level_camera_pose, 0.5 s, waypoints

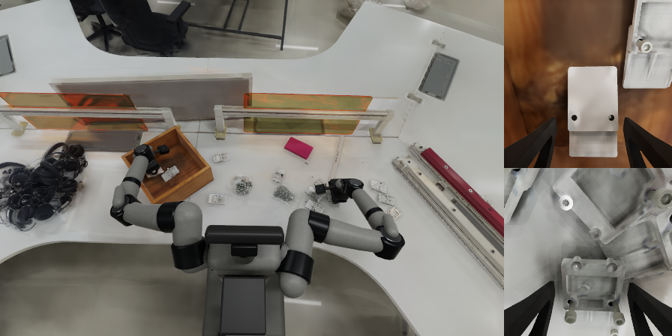R 420 1211 511, 0 100 0, -5 0 100, 61. L -462 1170 632, -1 100 0, 62 1 -79, 57. Camera 1229, 2 88 48, 100 -2 0
R605803378500600500495500600061 L385793408499600500562501421057

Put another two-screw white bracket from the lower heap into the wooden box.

R605801378500600500495500600004 L386783407500600499562500422058
